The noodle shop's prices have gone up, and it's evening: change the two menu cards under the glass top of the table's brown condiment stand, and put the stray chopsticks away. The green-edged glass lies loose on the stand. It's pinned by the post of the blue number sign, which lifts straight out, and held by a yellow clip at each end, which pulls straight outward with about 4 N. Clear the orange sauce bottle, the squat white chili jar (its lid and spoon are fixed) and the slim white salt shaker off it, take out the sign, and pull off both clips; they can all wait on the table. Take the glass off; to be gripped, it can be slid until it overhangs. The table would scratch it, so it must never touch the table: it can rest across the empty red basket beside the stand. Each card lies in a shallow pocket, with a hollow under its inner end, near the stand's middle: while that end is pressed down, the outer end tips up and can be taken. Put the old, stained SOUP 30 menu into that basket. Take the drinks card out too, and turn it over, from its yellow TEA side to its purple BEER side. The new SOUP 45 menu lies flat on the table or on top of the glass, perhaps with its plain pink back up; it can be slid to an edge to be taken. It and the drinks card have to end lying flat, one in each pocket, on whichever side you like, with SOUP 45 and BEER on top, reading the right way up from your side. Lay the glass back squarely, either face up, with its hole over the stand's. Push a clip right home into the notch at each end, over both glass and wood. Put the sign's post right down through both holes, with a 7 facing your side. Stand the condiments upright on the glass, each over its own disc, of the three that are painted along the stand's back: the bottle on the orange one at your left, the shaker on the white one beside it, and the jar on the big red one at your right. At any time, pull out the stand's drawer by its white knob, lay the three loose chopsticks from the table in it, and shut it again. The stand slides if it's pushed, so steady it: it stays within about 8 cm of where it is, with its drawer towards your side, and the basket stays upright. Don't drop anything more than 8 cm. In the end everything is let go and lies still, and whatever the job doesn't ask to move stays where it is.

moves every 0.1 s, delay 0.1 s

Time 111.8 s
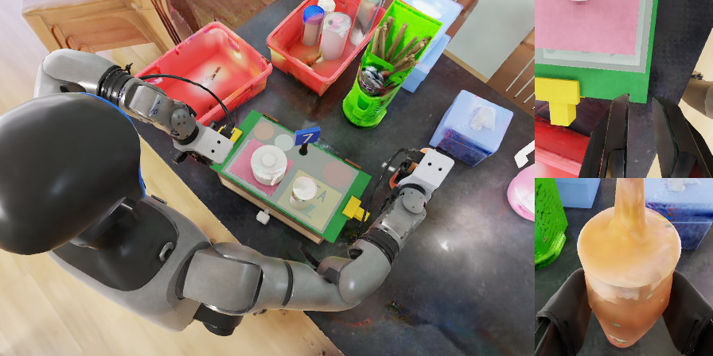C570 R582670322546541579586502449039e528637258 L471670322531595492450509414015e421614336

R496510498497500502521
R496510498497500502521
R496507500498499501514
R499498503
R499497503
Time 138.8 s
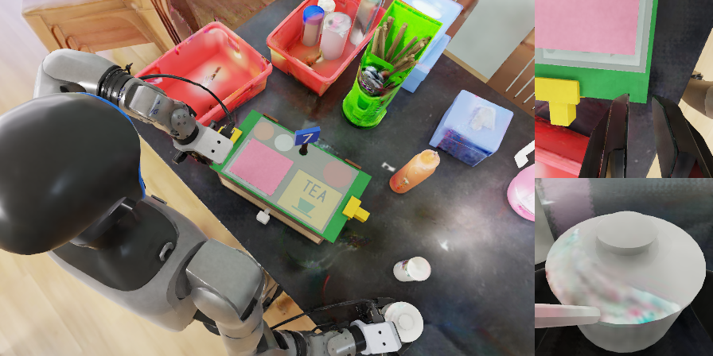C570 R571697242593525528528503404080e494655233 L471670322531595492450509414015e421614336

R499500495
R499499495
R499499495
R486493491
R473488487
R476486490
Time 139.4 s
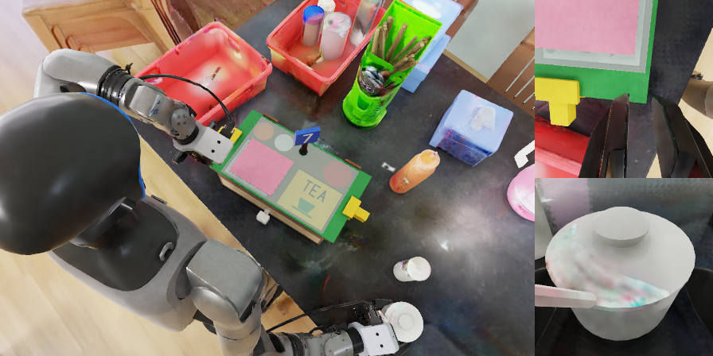C570 R568696240593527527527502404081e492654231 L471670322531595492450509414015e421614336

R478476501499496497500
R472470505499493497500
R472461517499488496494
R480456532499484495494
R482455543499481494491
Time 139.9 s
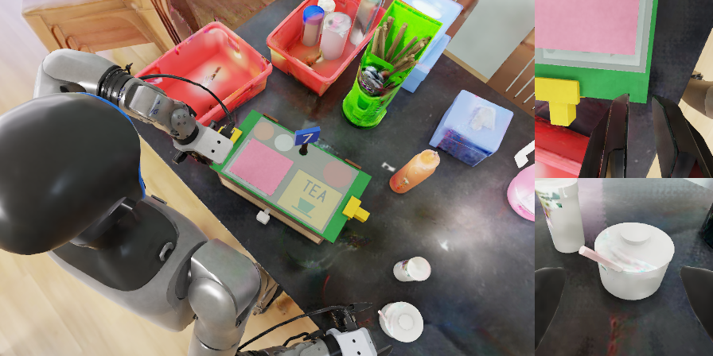C570 R556685242590524535536501407078e478647223 L471670322531595492450509414015e421614336

R479458545498480495494
R479466542499482495491
R480473537499485496494
R482477533498487496500
R487485521498491498500
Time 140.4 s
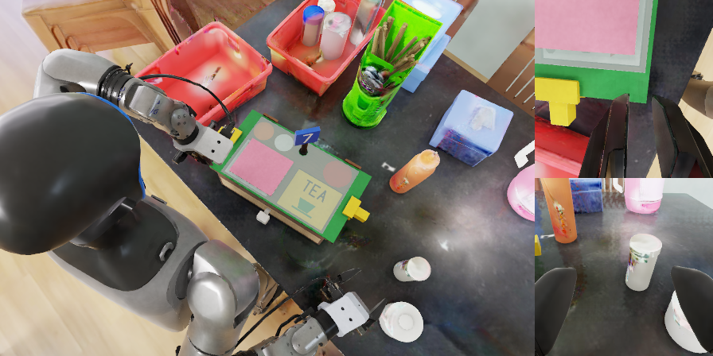C570 R549670260580517558559497419066e474641218 L471670322531595492450509414015e421614336

R486488523498491498493
R483489526498490498493
R480486532498488498500
R485490522498491499500
R484493523498491499492
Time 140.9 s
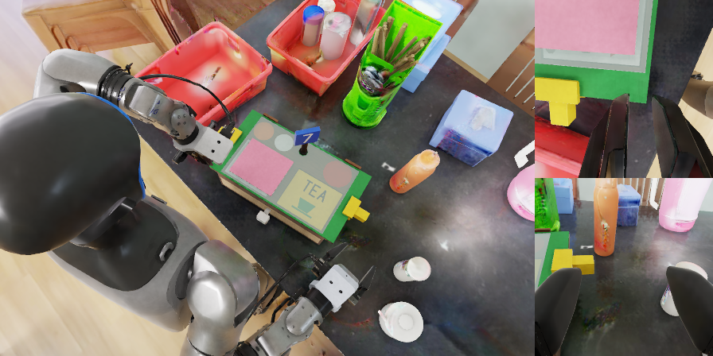C570 R543663273570515570571495430059e475640217 L471670322531595492450509414015e421614336

R481495527498491498492
R478494534499489498500
R483496525499492499500
R483499525499492499493
R481500529499491499493
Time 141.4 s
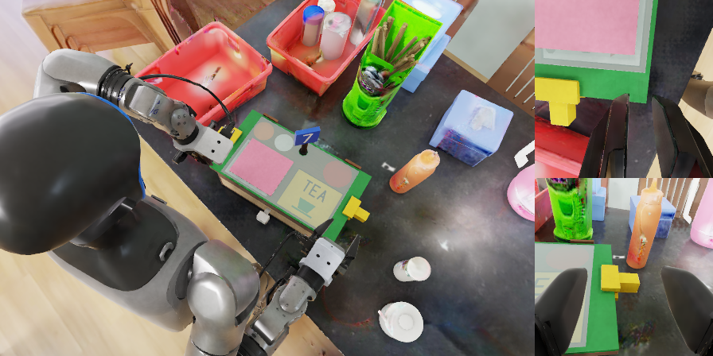C570 R536661285560514578580493440050e477642218 L471670322531595492450509414015e421614336

R477500535499489499500
R482501524499493500500
R482504524499493500491
R480506528500493501491
R477507534500491501495
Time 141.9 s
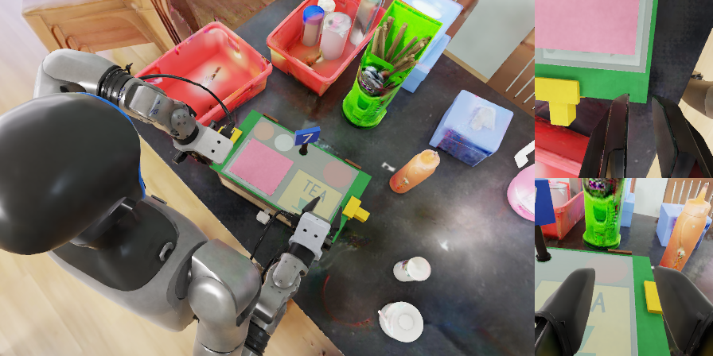C570 R529661298550513586586492450039e481647222 L471670322531595492450509414015e421614336

R482508522499494501500e510508508
R483510522500494501500e509509510
R482511525501494502500
R481510528502494502500
R482511523501495502500
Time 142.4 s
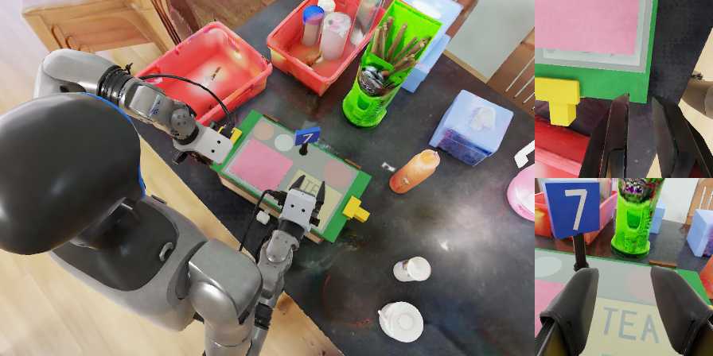C570 R522664311541511590591494459037e485653228 L471670322531595492450509414015e421614336

R488508513500496502500
R490507511501497502500
R491505511502498502500
R491505512502498502500
R491504510502498502500
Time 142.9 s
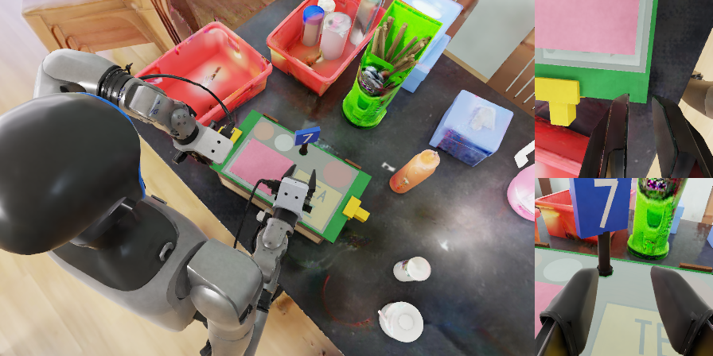C570 R519668318537511592593497463037e486656233 L471670322531595492450509414015e421614336

R492504508502498501500
R493503508502498501500
R493502508502498501500
R493502508502498502500
R493501506502498502500
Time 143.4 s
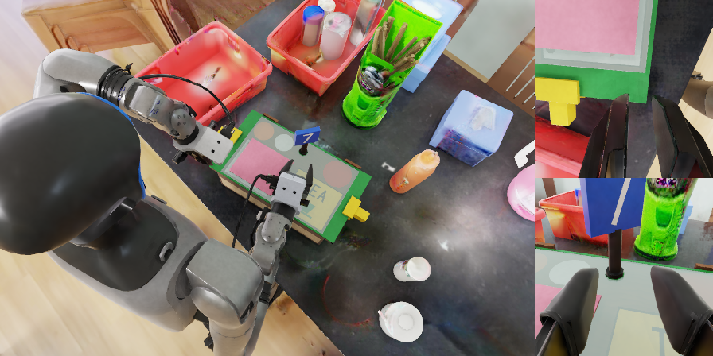C570 R518670322536510593593499464037e486657236 L471670322531595492450509414015e421614336

R493500504
R494499502
R495498501
R495498501
R495497501
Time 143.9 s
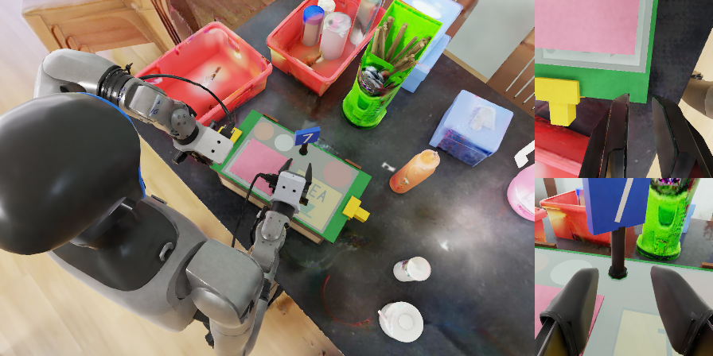C570 R517670322535510593594500465037e486658237 L471670322531595492450509414015e421614336

R495498501
R495498501
R495498501
R495498501
R495498501
R495498501
R496498501
R498498500
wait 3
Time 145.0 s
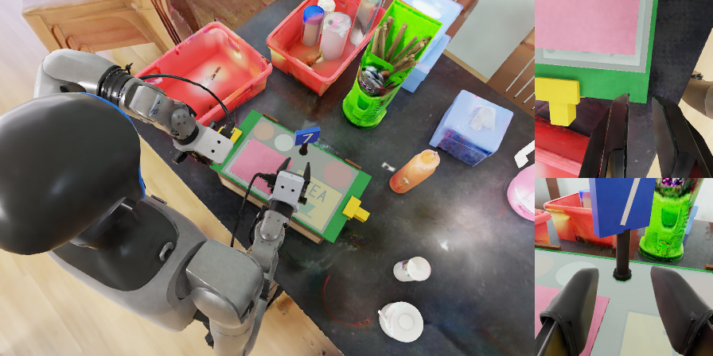C570 R516670323534509594594501465037e486658238 L471670322531595492450509414015e421614336

hold
R501502509501498500500
R504504516501497500500
R504505515
R505505511
R505504511500499500500
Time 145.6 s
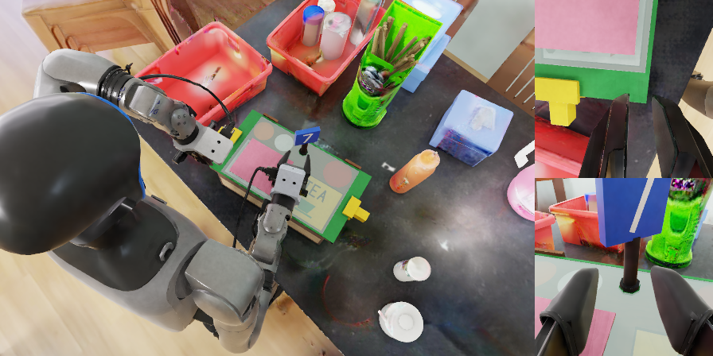C570 R517670327531507595595501469037e488659241 L471670322531595492450509414015e421614336

R505503512
R504504508
R504502507
R504501507
R504500509
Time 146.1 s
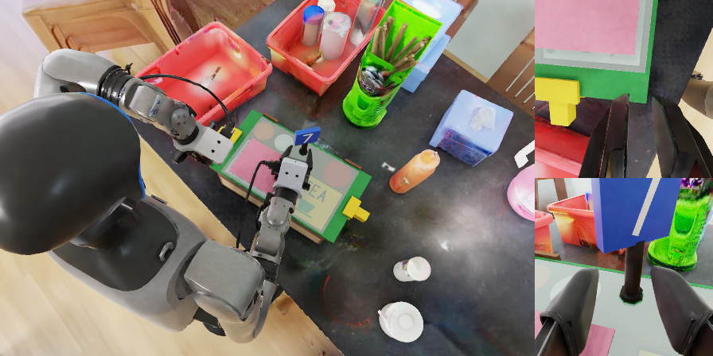C570 R518671331530507595595501470037e490660245 L471670322531595492450509414015e421614336

R504501509
R504502507
R503502504499501501463
R502501502500501501463
R501500501500500501478
